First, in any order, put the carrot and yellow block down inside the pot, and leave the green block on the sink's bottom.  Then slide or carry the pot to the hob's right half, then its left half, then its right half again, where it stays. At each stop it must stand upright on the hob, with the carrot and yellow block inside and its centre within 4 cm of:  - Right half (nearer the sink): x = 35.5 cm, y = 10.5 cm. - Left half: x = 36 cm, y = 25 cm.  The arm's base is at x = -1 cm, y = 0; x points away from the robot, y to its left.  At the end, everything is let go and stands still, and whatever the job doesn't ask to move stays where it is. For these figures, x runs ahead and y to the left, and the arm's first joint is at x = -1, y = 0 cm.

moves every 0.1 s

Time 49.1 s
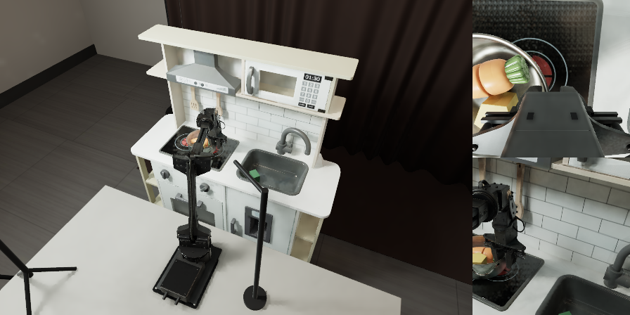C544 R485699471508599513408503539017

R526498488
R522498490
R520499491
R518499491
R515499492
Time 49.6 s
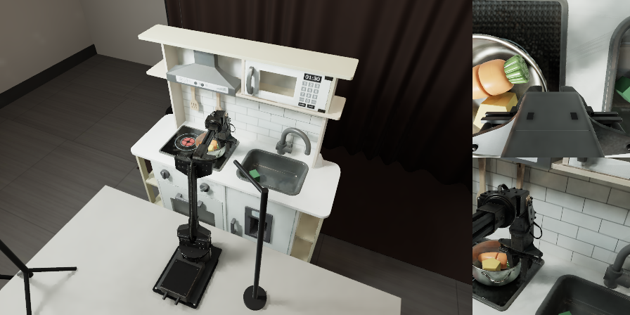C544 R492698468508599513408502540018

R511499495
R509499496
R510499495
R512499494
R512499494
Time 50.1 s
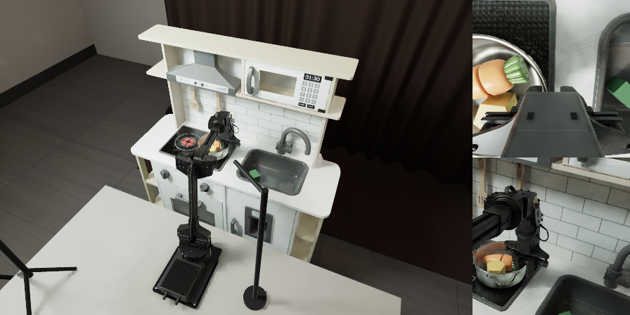C544 R496698466508599513408502540018

R511499494
R508499495502500500508
R506499497502500500508
R504499497
R503499498
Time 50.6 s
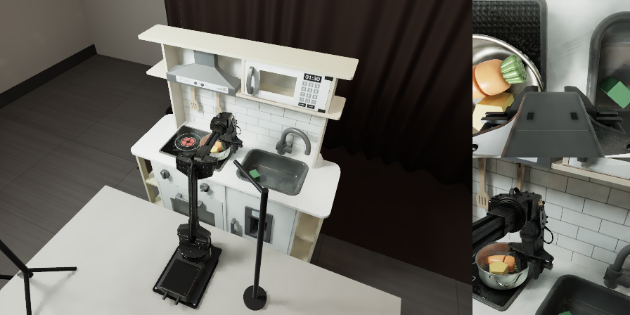C544 R497698465508599514408502540025

R503499498
R503499498
R503499498
R503498498
R503499498
R503499498
R503499498
R503499498
R503499498
R503499498
R503499498
R503499498
R503499498
R502499499
R502499499
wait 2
R501490499
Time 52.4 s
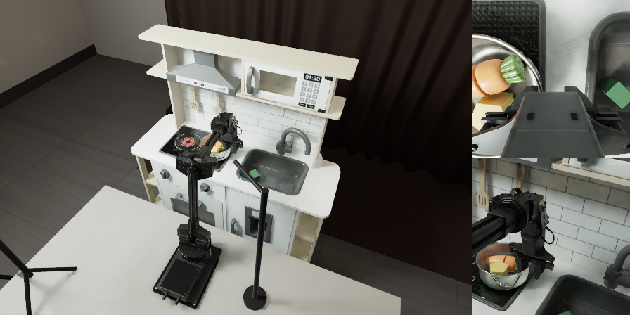C544 R498698465508599514408502540025

R501479498499500500500
R501469496
R501463494
R504474486
R504487481
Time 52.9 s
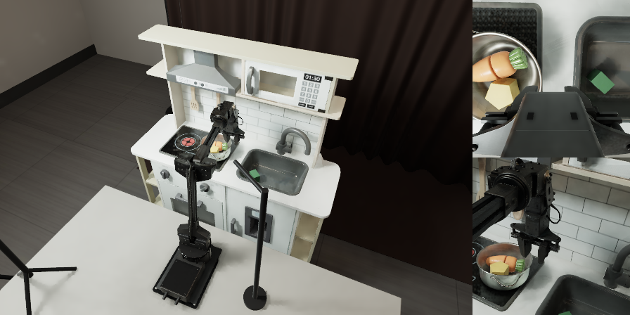C544 R499686462508599515408502540025

R505493480
R503496483
R501497488499500501500
R501497490
R501498491
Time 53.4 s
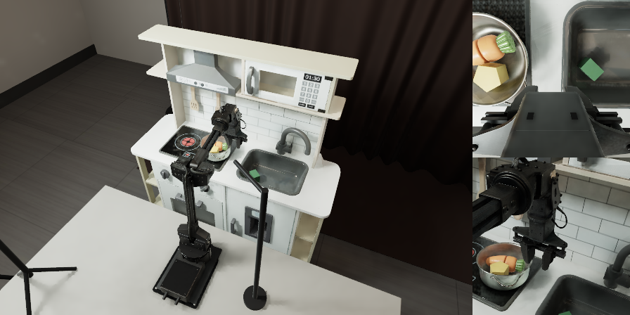C544 R501683455509599515408502540025

R501498491
R501499491
R500499491
R500499491
R500498495
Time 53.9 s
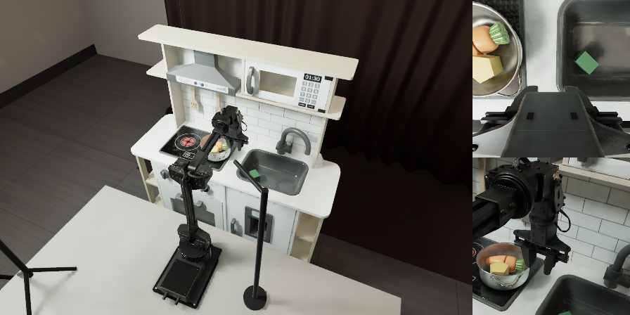C544 R502683451509599515408502540025

R500499498
hold
hold
hold
hold
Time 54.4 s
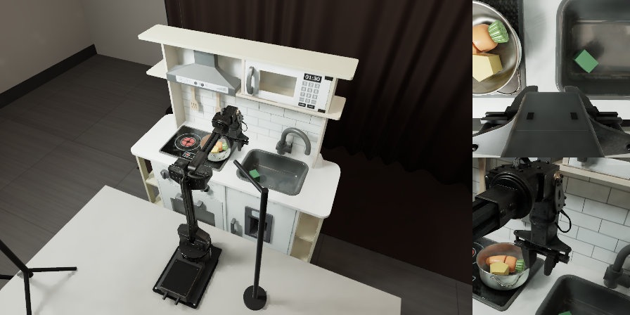C544 R502683451508599514408502540025

hold
hold
hold
hold
hold
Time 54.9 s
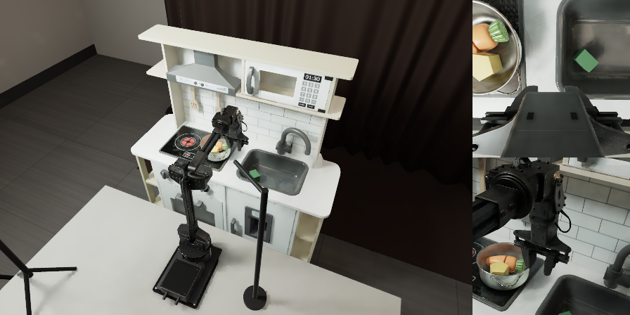C544 R502683451508599514408502540025

hold
hold
hold
hold
hold
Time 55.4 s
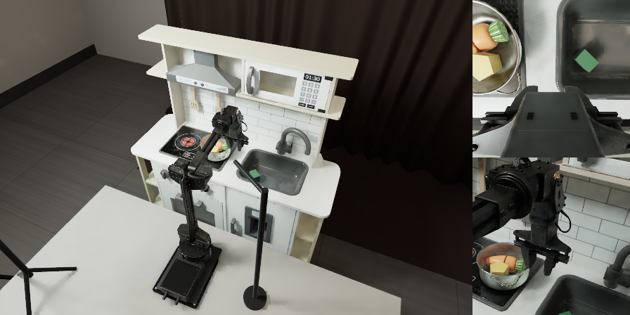C544 R502683451508599514408502540025

hold
hold
hold
hold
hold
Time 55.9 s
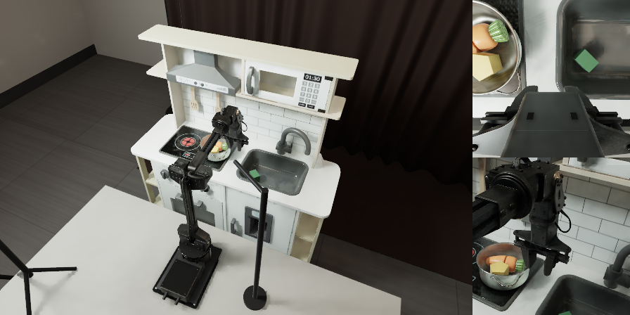C544 R502683451508599514408502540025

done
